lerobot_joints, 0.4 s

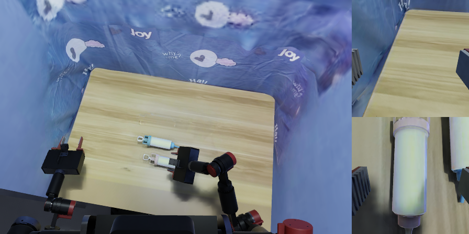R joints 112 -100 -109 -105 20 102 -52, 310 -37 90, 26 48 -84, 96 -19 19, 67. L joints -50 -88 106 -141 27 35 -19, 392 398 134, 93 -2 -37, -2 -100 0, 70. Camera 62 -34 1238, 37 -1 -93, 1 -100 2
{"right_j1.pos": 111.8, "right_j2.pos": -100.0, "right_j3.pos": -108.7, "right_j4.pos": -105.0, "right_j5.pos": 19.6, "right_j6.pos": 101.9, "right_j7.pos": -52.4, "right_grip.pos": 96, "left_j1.pos": -49.9, "left_j2.pos": -88.0, "left_j3.pos": 106.5, "left_j4.pos": -141.0, "left_j5.pos": 27.3, "left_j6.pos": 34.6, "left_j7.pos": -19.3, "left_grip.pos": 100}

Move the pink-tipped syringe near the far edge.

{"right_j1.pos": 117.1, "right_j2.pos": -103.5, "right_j3.pos": -107.6, "right_j4.pos": -95.0, "right_j5.pos": 17.8, "right_j6.pos": 105.1, "right_j7.pos": -50.4, "right_grip.pos": 91, "left_j1.pos": -49.9, "left_j2.pos": -88.0, "left_j3.pos": 106.5, "left_j4.pos": -141.0, "left_j5.pos": 27.3, "left_j6.pos": 34.6, "left_j7.pos": -19.3, "left_grip.pos": 100}
